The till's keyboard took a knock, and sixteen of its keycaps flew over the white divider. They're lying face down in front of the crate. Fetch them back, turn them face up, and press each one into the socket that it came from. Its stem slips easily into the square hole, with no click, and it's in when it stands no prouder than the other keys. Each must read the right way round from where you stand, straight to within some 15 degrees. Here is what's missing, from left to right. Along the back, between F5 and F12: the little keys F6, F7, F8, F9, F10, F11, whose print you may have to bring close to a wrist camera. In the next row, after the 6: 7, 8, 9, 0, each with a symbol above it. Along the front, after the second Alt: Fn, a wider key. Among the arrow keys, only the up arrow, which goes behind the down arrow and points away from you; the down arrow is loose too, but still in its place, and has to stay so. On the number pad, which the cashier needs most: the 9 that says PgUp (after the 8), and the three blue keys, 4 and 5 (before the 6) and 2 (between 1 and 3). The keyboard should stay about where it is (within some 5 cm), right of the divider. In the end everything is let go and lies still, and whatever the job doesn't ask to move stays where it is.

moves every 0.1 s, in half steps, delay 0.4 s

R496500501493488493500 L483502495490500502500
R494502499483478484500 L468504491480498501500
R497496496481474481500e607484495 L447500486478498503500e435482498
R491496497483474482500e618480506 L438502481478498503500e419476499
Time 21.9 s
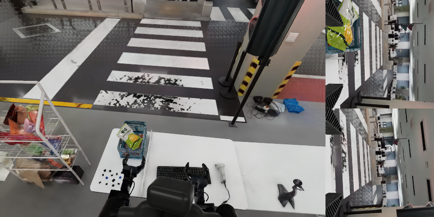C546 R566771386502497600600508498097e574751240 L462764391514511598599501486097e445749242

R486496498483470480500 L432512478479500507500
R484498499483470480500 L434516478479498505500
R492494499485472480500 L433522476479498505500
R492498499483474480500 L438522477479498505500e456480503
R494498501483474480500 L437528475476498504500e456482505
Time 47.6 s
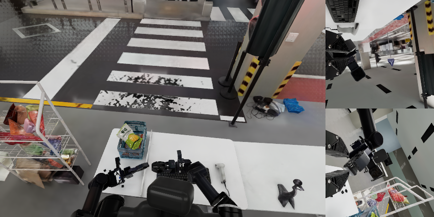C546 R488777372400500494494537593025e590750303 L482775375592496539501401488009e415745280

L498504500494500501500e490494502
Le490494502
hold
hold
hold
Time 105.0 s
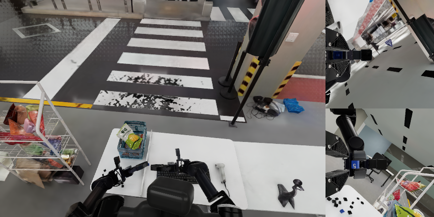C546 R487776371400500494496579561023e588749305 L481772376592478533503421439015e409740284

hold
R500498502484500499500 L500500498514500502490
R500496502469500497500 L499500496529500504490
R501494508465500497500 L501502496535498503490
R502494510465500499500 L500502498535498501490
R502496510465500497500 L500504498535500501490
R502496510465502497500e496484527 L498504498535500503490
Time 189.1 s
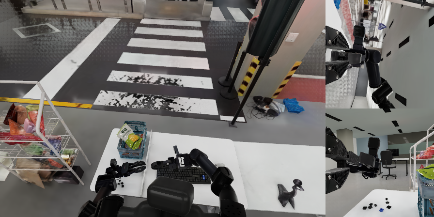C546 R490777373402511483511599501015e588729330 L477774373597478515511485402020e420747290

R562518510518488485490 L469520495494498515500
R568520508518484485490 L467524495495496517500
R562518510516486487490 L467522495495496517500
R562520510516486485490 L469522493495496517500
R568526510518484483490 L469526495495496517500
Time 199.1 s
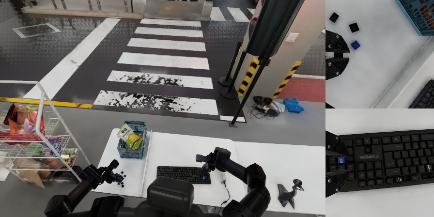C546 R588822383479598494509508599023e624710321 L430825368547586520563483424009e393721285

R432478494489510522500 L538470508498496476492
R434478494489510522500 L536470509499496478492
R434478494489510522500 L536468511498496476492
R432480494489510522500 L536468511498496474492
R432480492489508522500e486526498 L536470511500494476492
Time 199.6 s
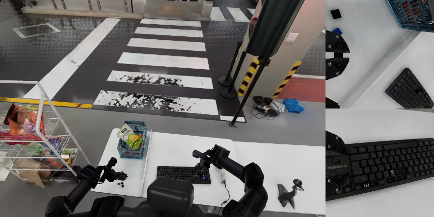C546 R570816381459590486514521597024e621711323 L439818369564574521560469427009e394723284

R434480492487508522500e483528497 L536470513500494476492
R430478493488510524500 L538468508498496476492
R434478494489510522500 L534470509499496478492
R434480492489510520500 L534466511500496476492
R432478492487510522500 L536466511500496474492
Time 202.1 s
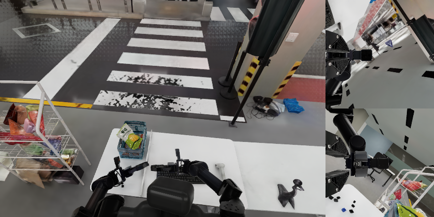C546 R487777371400501493496579561024e598739315 L482773376592479533504421439009e414744281

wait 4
R500498502514500500500 L500502498486500498492
R498496502531500501500 L500504498469500497492
R498496500535500503500 L499506494465500497492
R498500498535500503500 L499506494465500499492
R498500498535500503500 L501508494465500499492
R496498499535500503500 L499506494465500497492
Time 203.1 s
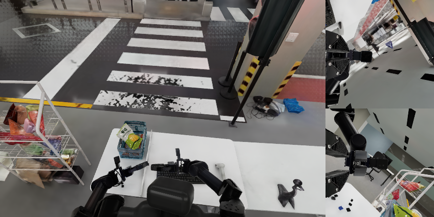C546 R487777372400501494496574567024e598740315 L481773377592481534503416445009e413744281

R496498501533500501500 L499508494465500497492
R496498501533498501500 L499508494465500499492
R498500500535498503500 L497508496465500499492
R496500501535500503500 L497508496463500498492
R496502501535500501500 L497508496463500498492
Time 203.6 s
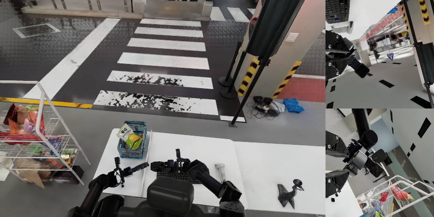C546 R486776373400500494495548588024e598741313 L482774376591491539501403475009e410741280

R496500503535500503500 L497508496465500499492
R492500501518500501500 L496508499480500501492
R488504500 L498508498
R490502500 L500506498
R492500499 L502504498
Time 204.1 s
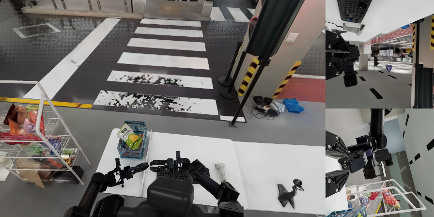C546 R485775373400500493494517598024e596742313 L482775375591502540499400507009e408740281

R494502501 L502504498
R494500499 L502504498
hold
R500500500502500500484
R500502502502500500484
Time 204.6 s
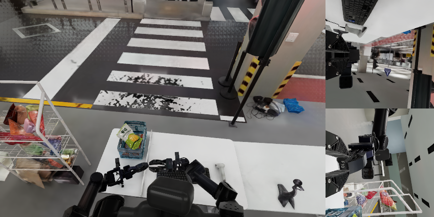C546 R483775373400500494494513599024e594743313 L481776375591504540499401513009e408740282

R500502502500500500489
R500500500500500500495
R500500500500500500495
R500500500500500500495
hold
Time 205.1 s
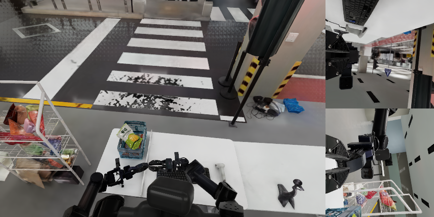C546 R483775373400500494494512599014e593743313 L482776375592505540499401513009e408740282

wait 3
L498500500502500500514
R502500500 L498500500502500500510
R516500501492510489490 L486500500500500512514
R531502503482520478490 L474500500498500525508
R555506502482520478490 L455502497500500528505
R563508500485516480490 L448510490500502526500
R556512505487514484490 L454512491499502520500
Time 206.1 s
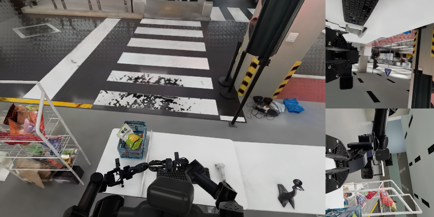C546 R483775374400502495496514599014e595742313 L481777374591506540501401513018e407739281

R554514510488514486490 L456516491501500520500
R559524513485516484490 L453526487501500522500
R555524514487514484490 L458524488499502520500
R551524512487514484490 L462526490499502520500
R555528516485516482490 L459532486499500522500
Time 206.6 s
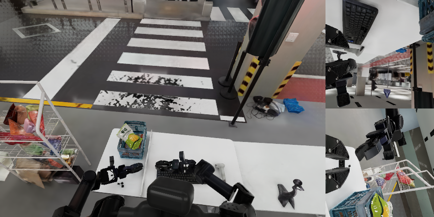C546 R496778376402520510515527595014e612736308 L471779373588526540522403514023e400732278

R553526518489514483490 L463532486501500520500
R551524518489514483490 L465532485501502520500
R556532520485516482490 L463536486499502522500
R549528519487514484490e511494492 L468532489499500520500
R548528521489516483490e507498493 L470534487499500520500
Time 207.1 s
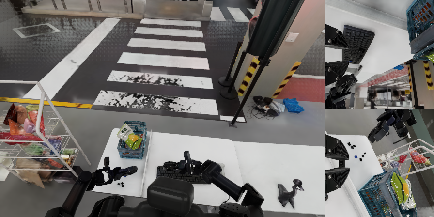C546 R511786379409536520533535588014e620731305 L460787370582542539540410515023e396727276

R552534520487518484490 L465540485499502522500
R549532515488514486490 L470534487501502518500
R549534519487514484490 L472534488501502518500
R554538524485518480490 L469542485499502522500
R548532521487516484490 L474536488499502520500
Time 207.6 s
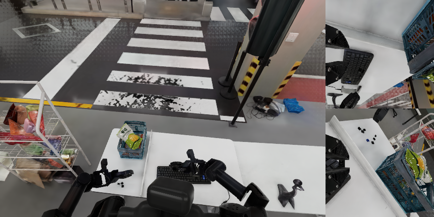C546 R523794384419552526550539577014e623729304 L452796367572557539556419516023e394724273

R544532519488514486490 L476536488499502520500
R550542521485516482490 L472542486499500522500e506508487
R544536519489516483490 L477538485499502518500e508510489
R542536520489516483490 L480538487499502518500
R543542518485516484490 L476542490499502522500
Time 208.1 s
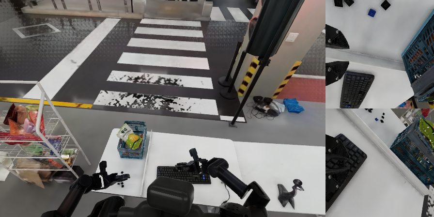C546 R536803388432567529566539564014e623727306 L444806364561570538570430516023e394723271

R540538520488514486490 L484540488501500518500
R533534517487516482490 L486538486499502518500
R526530512485518480490 L488534488499502522500
R516518510488514486490 L493524493501502518500
R516516510485516484490 L497520494499502518500
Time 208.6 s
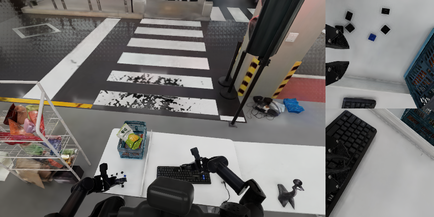C546 R547814391447580528579535550014e620728310 L437817361546581537582445516023e395725269

R515516508485520480490 L493520495498502525500
R503506508490514487490 L502510500500502516500
R505506505488516486490 L504508501500502516500
R511510506482520478490 L496512501500502526500
R501510506480522477490 L504508501500502528500
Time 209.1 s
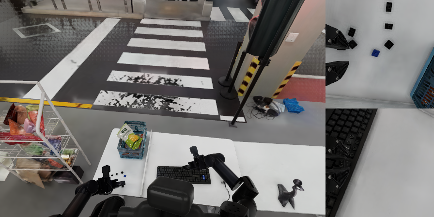C546 R554821393465591524591526533014e612730316 L432825358529589535591463517023e397727267

R505508505480524477490e425506538 L506508501500502528500
R503508504480524477490 L504508501500504528500
R500508502479524479490 L506508501498504529500
R498504502488514488490 L509502503500502516500
R501500504495506497490 L513500504
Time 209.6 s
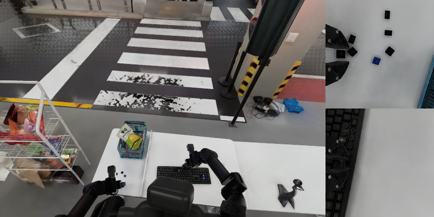C546 R556824394487598514598511514014e600731323 L430828358508594534597485517023e400730267

R504500501
hold
hold
hold
R500504500 L500506500
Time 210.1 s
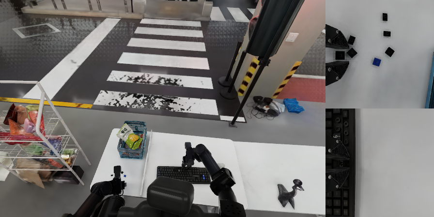C546 R556825394500600504600500501014e588730330 L431829358494594534599500516023e403735269

R502508502 L500512500
R502508502 L500512500
R502508502 L500508500
R500508500 L500508502
R502504500 L500506502
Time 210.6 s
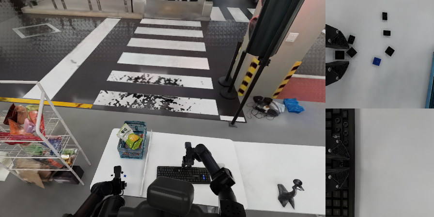C546 R556826394499600504600501500014e587730330 L431830358495594534599500516023e403735269

L500502500
hold
hold
L498498502500502500486
R502502502 L498498502500502500486
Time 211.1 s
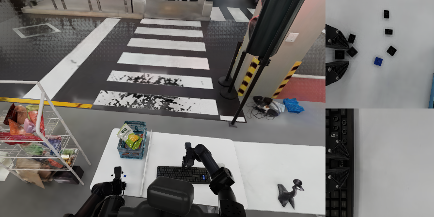C546 R556827394499600504600501500014e587730331 L431832358495594534599500516023e404735269

L496500501500500500489
L498500500500500500494
L498500500500500500494
L498500500500500500494
R500500500500500500514
